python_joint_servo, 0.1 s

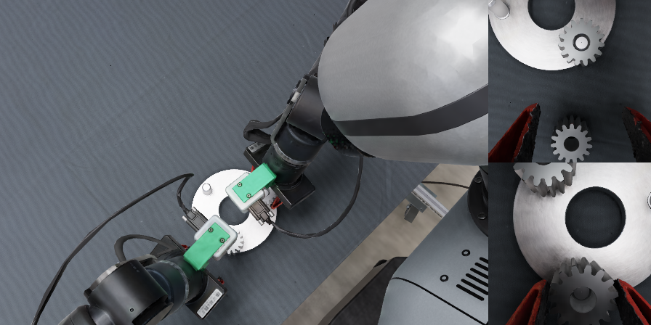R joints 6 164 -50 -43 -87 26, 241 26 41, 4 33 -94, 99 -11 0, 42. L joints -8 123 -32 37 70 -5, 223 181 67, 2 -34 -94, -100 -7 0, 62. Camera 122 193 805, 22 -22 -95, -70 -71 0
right.servo_j([0.106, 2.856, -0.878, -0.756, -1.514, 0.447])
right.gripper.move(0.042)
left.servo_j([-0.143, 2.142, -0.550, 0.643, 1.229, -0.090])
left.gripper.move(0.062)

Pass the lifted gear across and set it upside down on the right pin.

right.servo_j([0.092, 2.850, -0.886, -0.771, -1.503, 0.433])
right.gripper.move(0.028)
